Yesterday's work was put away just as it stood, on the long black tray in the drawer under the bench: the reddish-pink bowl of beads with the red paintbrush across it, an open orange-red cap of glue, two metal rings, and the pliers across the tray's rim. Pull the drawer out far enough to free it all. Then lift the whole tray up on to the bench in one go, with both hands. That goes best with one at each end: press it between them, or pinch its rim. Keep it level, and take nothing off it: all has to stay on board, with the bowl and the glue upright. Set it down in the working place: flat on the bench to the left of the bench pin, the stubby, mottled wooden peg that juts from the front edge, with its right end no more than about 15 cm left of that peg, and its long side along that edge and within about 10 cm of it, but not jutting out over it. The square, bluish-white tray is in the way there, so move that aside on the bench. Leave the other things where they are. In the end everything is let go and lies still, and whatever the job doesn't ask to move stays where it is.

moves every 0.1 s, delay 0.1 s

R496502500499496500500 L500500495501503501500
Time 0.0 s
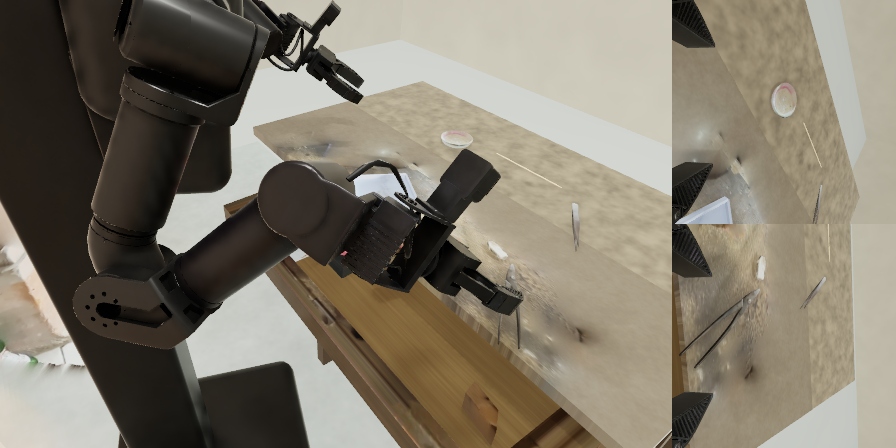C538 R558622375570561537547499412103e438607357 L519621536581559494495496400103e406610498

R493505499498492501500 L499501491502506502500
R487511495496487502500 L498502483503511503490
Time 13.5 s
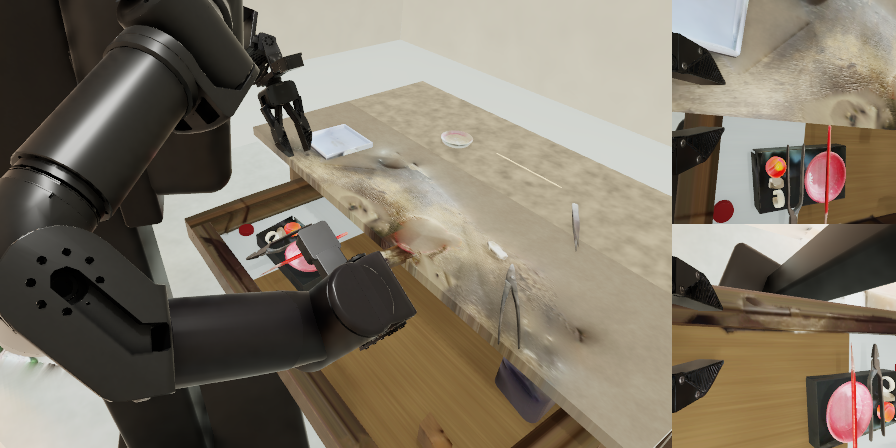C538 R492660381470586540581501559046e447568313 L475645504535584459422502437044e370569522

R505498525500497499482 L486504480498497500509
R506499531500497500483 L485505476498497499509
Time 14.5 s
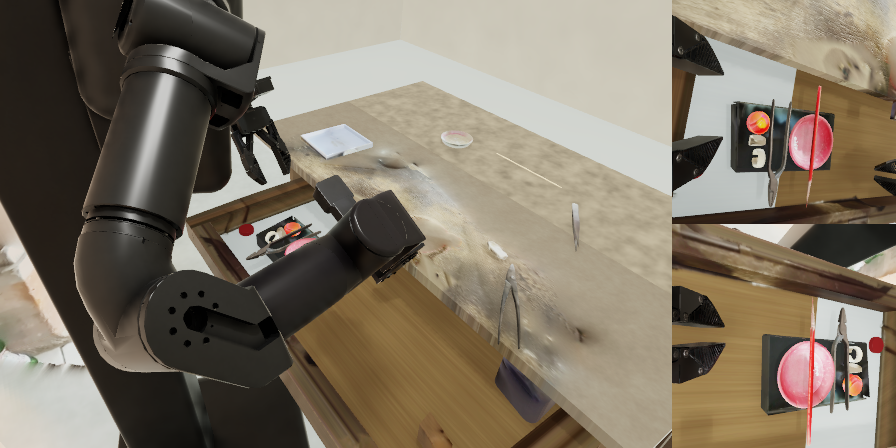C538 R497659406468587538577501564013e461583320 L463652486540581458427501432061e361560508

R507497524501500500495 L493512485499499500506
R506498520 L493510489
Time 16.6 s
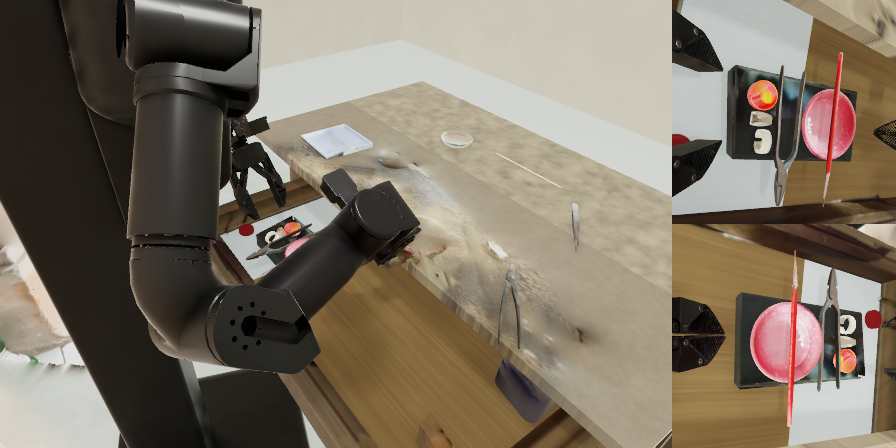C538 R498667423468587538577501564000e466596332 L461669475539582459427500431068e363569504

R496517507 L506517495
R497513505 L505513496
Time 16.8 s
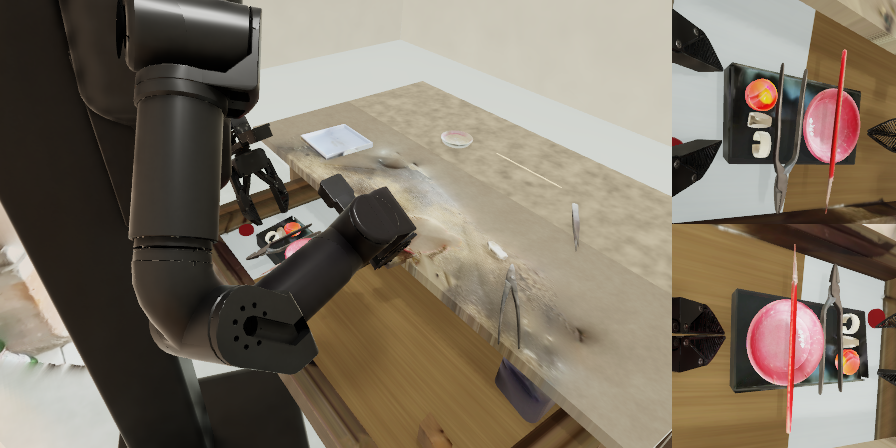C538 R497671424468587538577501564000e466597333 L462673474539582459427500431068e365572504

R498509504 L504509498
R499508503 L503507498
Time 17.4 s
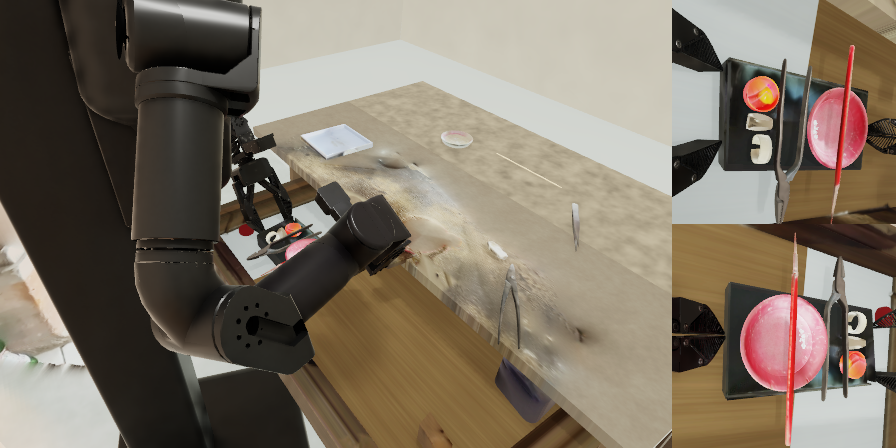C538 R496675426468587538577501564000e465599335 L464677472539582458427500432068e367576504

R494496507 L505496495
R493495508 L505494493
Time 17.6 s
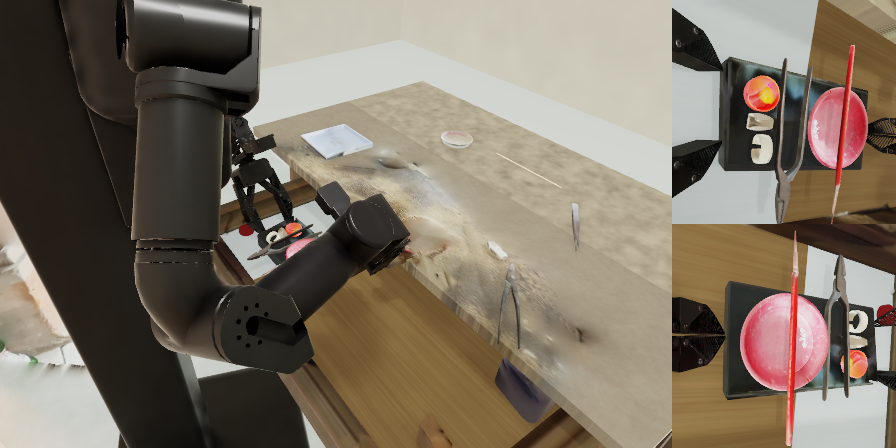C538 R496675426469587537577501564000e465599336 L464677472540581458427500432068e367576504

R492494508 L505492494
R492493507 L505491493498501498500
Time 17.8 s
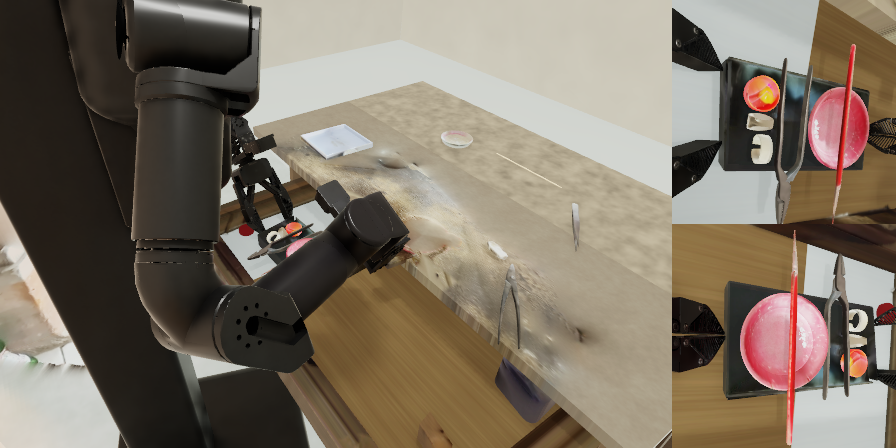C538 R496675426469588537577500563000e465599336 L464677473540582458427500431069e367576504

R492494506 L504491493497501498500
R492496506502498501500 L505492492497501498500
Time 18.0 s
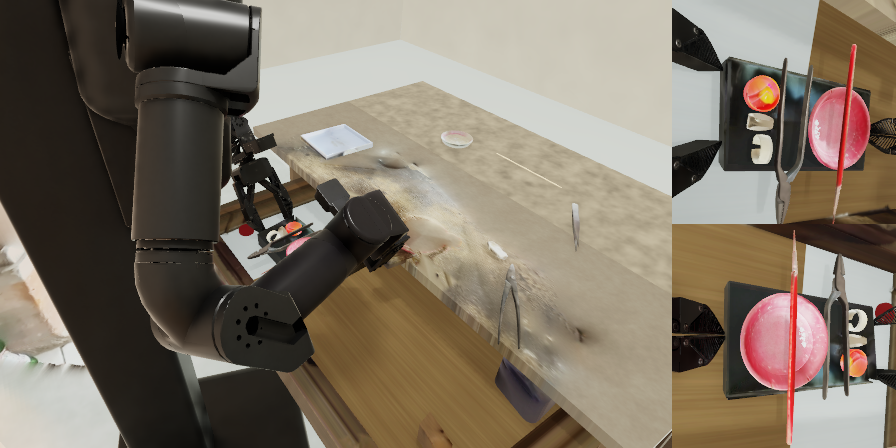C538 R496674426469588537577501563000e465599336 L464677473540582458427500431069e367576504

R492497506 L505493492
R492497506 L505493492
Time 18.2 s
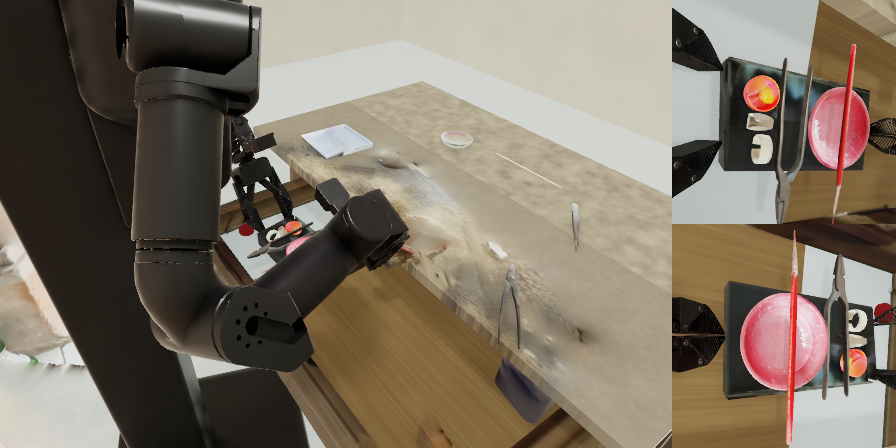C538 R496674426469588537577500564000e465599336 L464677473540582458427500431069e367576504

R493497506 L505493492
R493497506 L505493492
R492497506 L505493492
R492497506 L505493492
R492497506 L505493492
R492497506 L505493492
R492497506 L505493492
R492497506 L505493492
R492497506 L505493492
R491495505 L504491491
R490492504 L502489490
R487485502 L500481489
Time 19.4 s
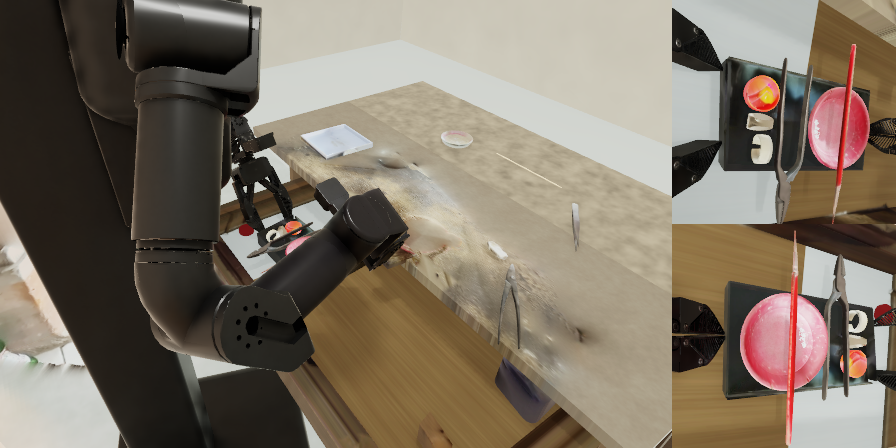C538 R496674426469588537577500564000e465599335 L464676473540582458427500431069e367575504

R486479501 L498475488
R486469502502499502500 L498465488
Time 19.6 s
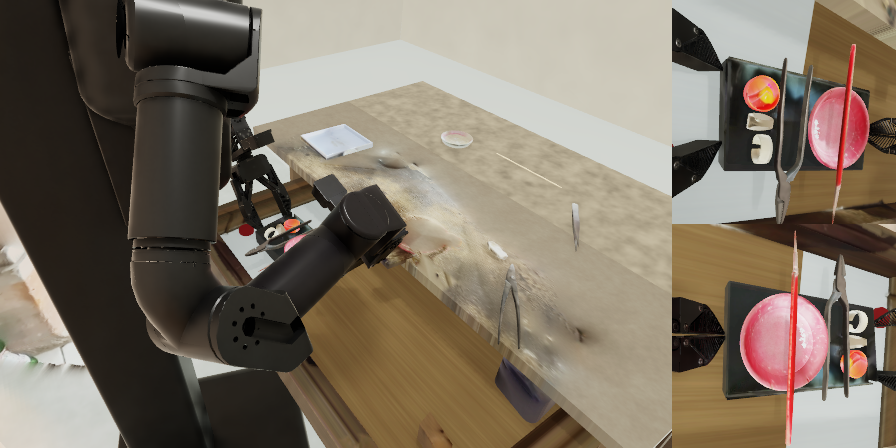C538 R495670425470588537577500564000e464597333 L463672472540581458427500432069e365572504

R487461503502499502500 L499458489
R492455507503499501500 L504452492
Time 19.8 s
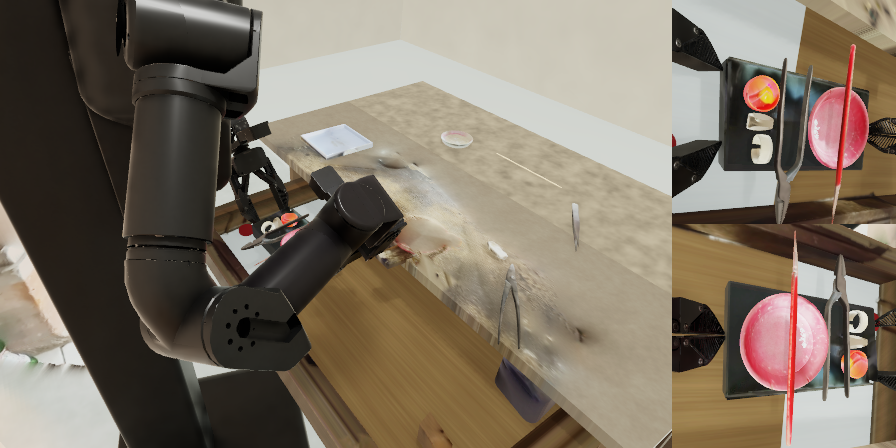C538 R494665424469588536577501564000e464596332 L462667471540582458427500432069e363569503

R496452509503499501500 L507450495
R499455511503498501500 L511452497
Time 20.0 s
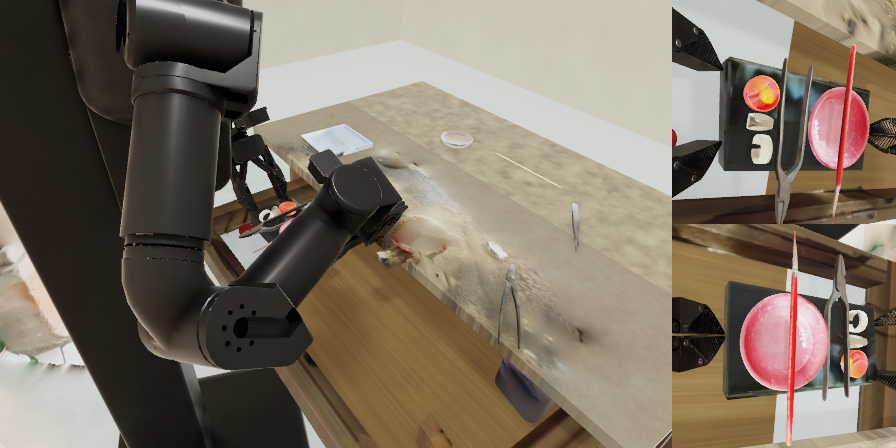C538 R494657425469588536577501563000e464595331 L462659471539582458427500432069e362564503

R502460513503498501500 L513456498
R501470512503499501500e521496499 L512467498
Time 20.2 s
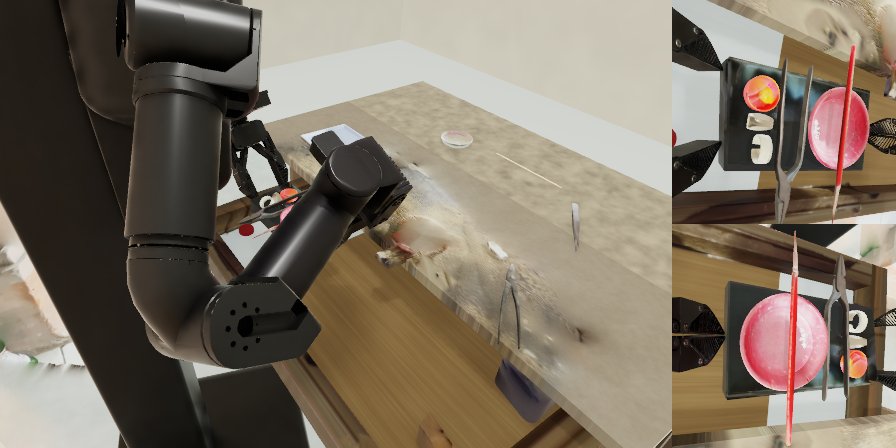C538 R495649425469588536577501563000e467595331 L463651472539582458427500432069e361561503

R499478511503499500500e521492495 L510475496498500497500e498498491
R494489506502497500500 L506485493e498499491
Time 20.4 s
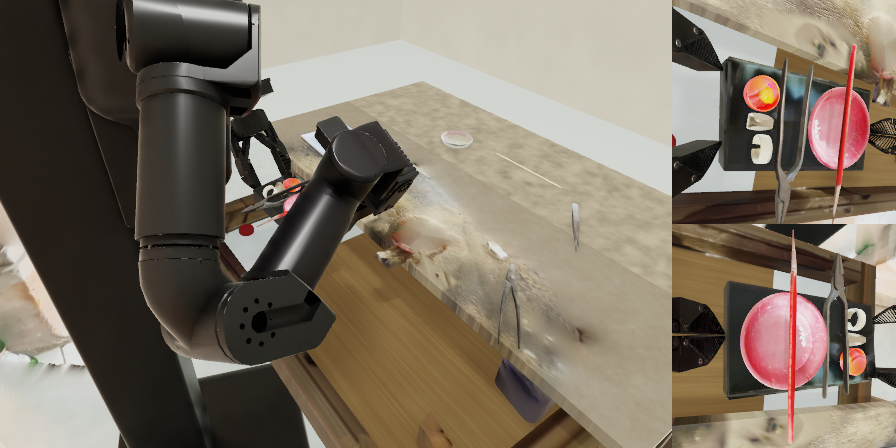C538 R497644427469587538578500563000e470595331 L465647473540582458427500431069e360560503

R493494506502498501500 L505490492
R491497505502498502500 L505492492
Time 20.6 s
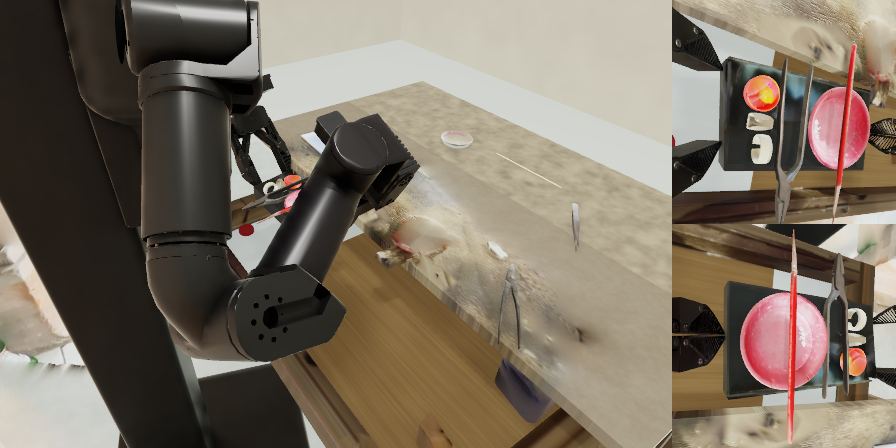C538 R497643427470588538578500563000e472593331 L465645473540582458428501431069e360560501

R491497505501498502500 L505492492
R491497505501498502500 L505492492
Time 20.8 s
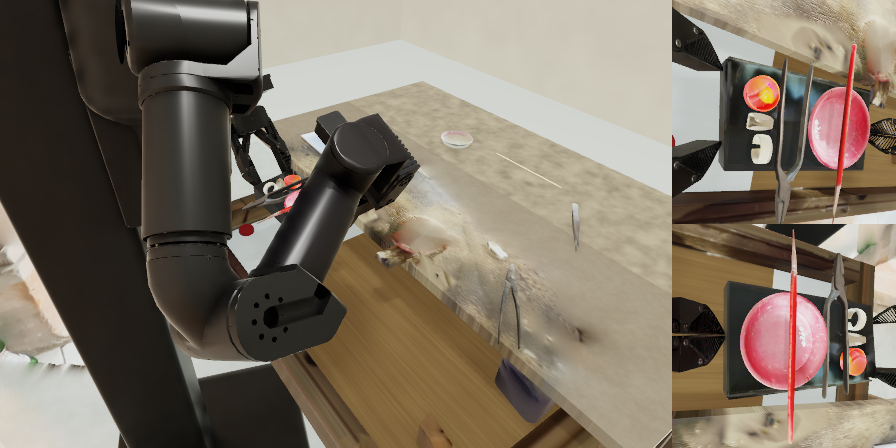C538 R497643427470588537578500563000e473593331 L465645473540582458428500431069e360560501

R492497505502498502500 L505492492
R492497505502498501500 L505492492
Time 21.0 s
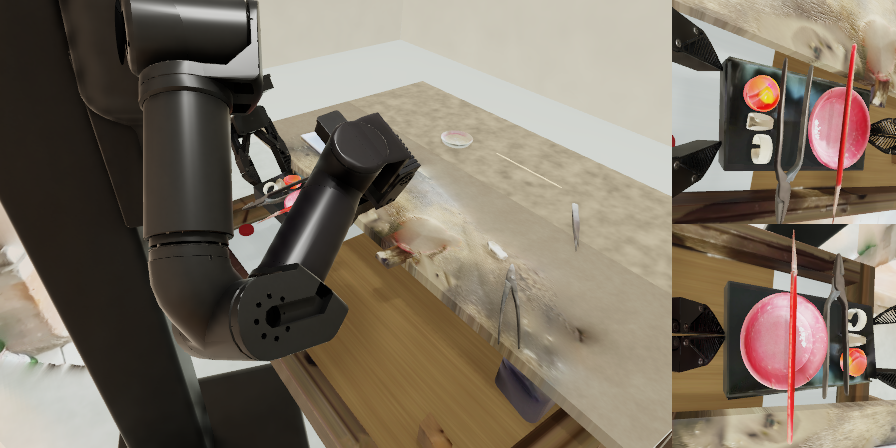C538 R497642427470588537577500563000e473593331 L465645473540582458428500431069e360560501

R492497505 L505492492
R491498505 L505492492
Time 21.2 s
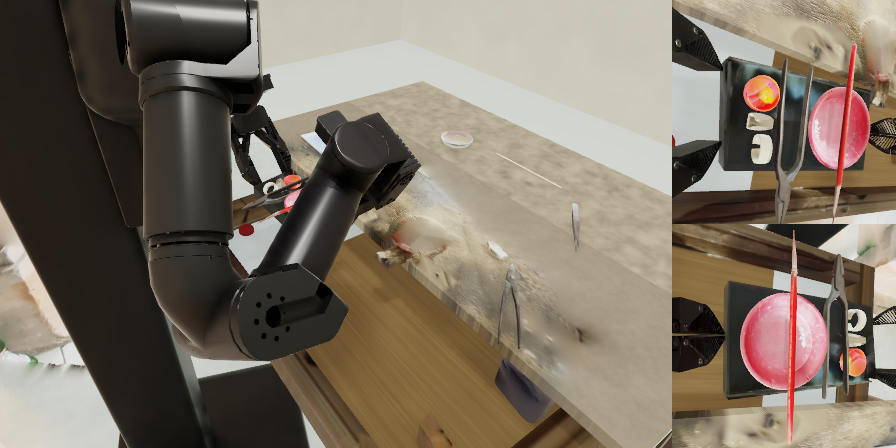C538 R497642427470588537577500563000e473593331 L465645473540582458428500431069e360560501

R491498505502499502500 L505493492
R491497505502499502500 L505493492
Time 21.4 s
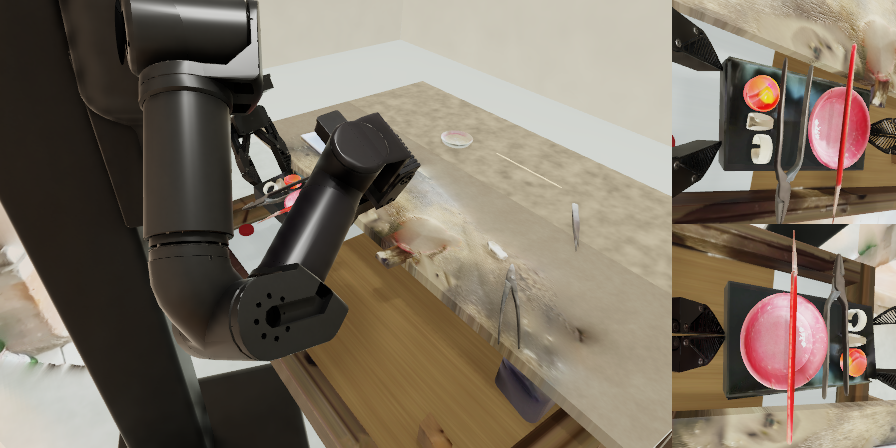C538 R497642427470588537577500563000e473593331 L465645473540582458428500431069e360560501

R491497505502498502500 L505492492
R491497505502498502500 L504492492
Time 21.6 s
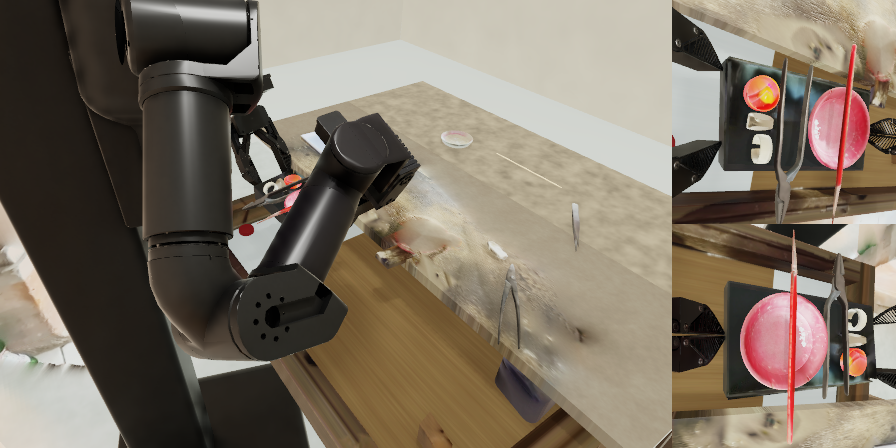C538 R497643427470588537578500563000e473594331 L465645473540582458428501431069e360560501

R496497508502498502500 L509493495
R501497510 L514493498498501498500
R511498517 L526493504498502498500
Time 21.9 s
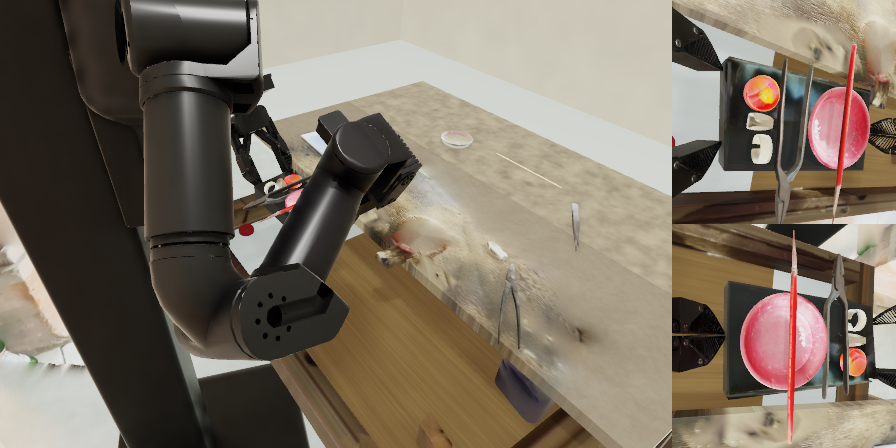C538 R498642428469588537577500563000e474594332 L466645474540582458428500431069e361562501

R518498521502500501500e528503514 L534493509498502498500
R524498523e533501515 L541492512498502496500
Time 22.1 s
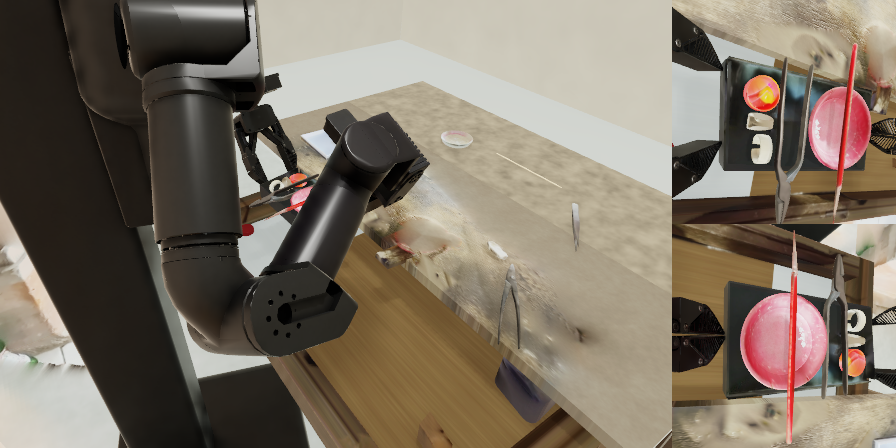C538 R502643430469587538578501563000e477595334 L469646477539582458428499431069e363568503

R524498522 L541492511498503496500e529547510
R523498524 L539493513499503497500e532544510
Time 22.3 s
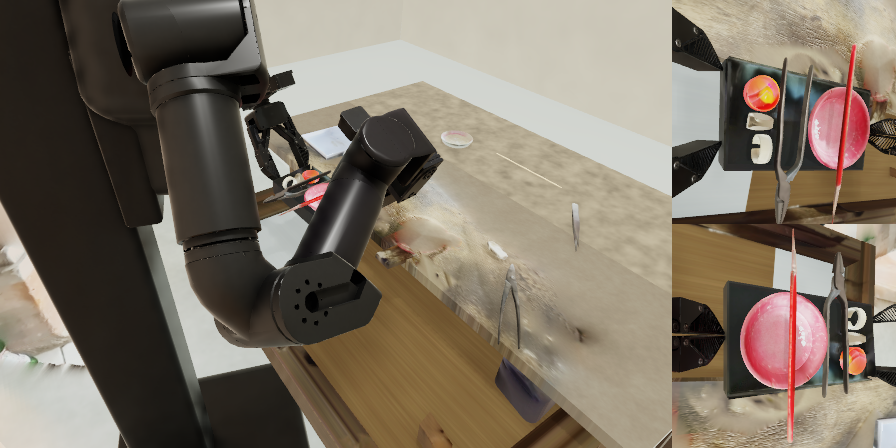C538 R509643434470588538578500562000e484596338 L478646481538582457427499432069e370579506

R524497525502499501500 L540493513499502497500
R523497524e529497519 L540493513499502497500
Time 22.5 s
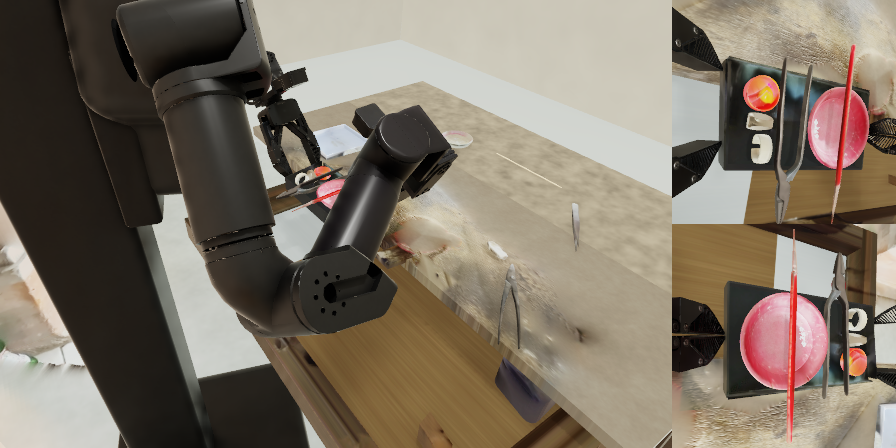C538 R514643437470588538579500562000e488596342 L482646484538582457427499432069e374585508

R523497524502499501500e530494517 L539494513498503497500
R511497516 L527494504498503497500
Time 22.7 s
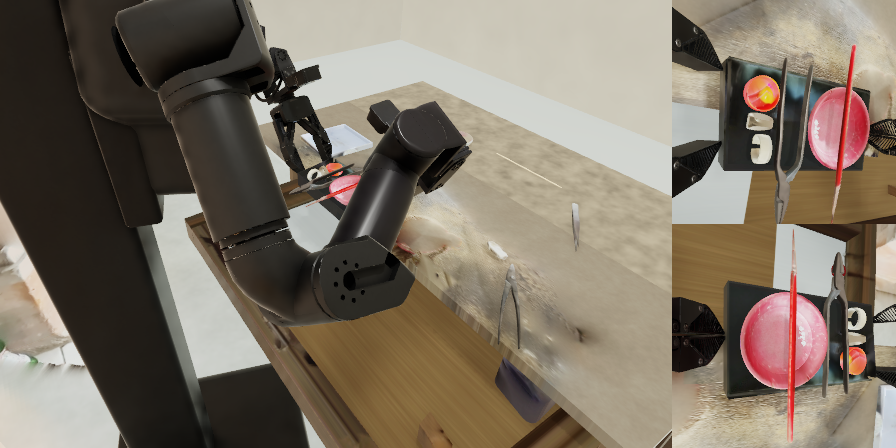C538 R522643442471588538579500561000e494596346 L491646488538581457426499433069e382592512

R511498518 L526494506499502497500
R515500521501499502500 L529496509
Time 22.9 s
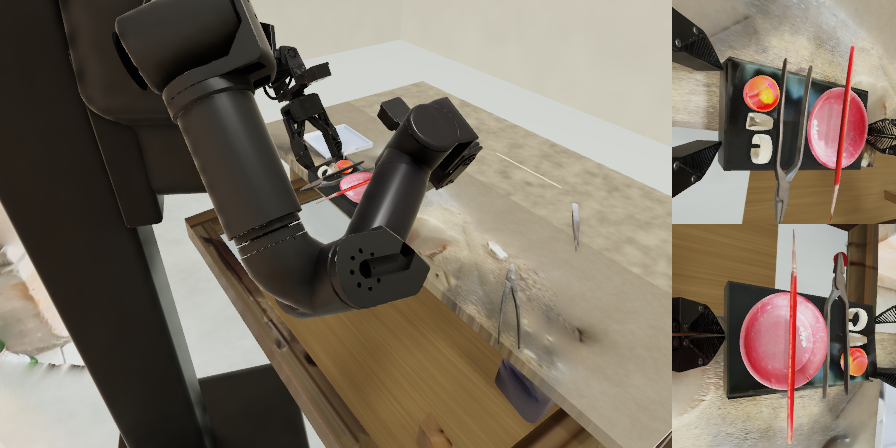C538 R525643443471588539580499560000e497595348 L494645490539581457426500433069e386595514

R519499524e523494520 L534496512499502498500
R517500523e523492517 L533498511499502498500
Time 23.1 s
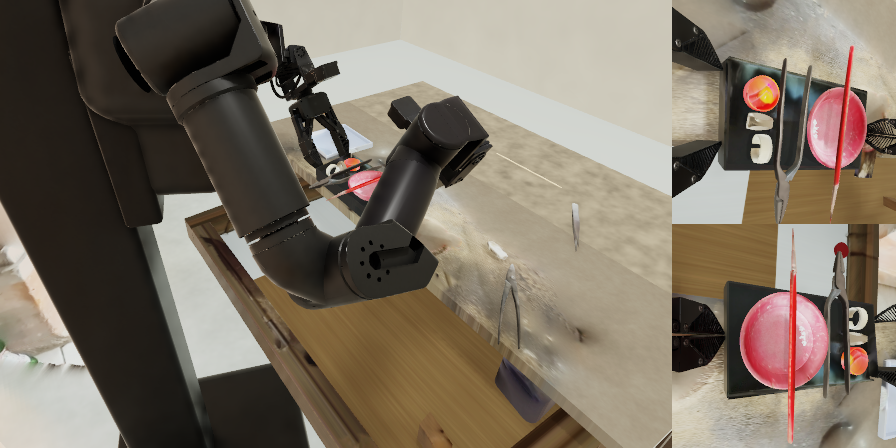C538 R530644446471588539580500560000e500595351 L499646494539581456426500433069e391598517

R514500519 L528498508499503498500
R509501518502498501500 L523498505499502498500
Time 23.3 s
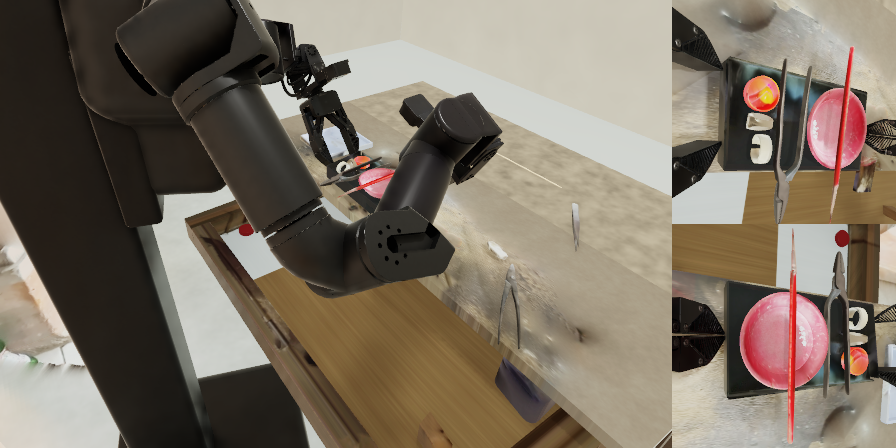C538 R536644450471588539580500559000e505593355 L506646497539581456425500434069e398601520

R504500515 L518498502
R501501513502498502500 L513500499
